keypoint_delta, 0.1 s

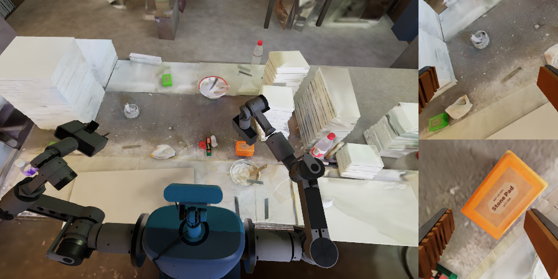R 190 961 612, 14 97 19, 59 7 -81, 49. L -428 713 492, 3 64 77, 83 41 -38, 68. Camera 1084, 1 85 53, 100 -1 0

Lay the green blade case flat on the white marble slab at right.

R500500500502500496497500504 L500500500
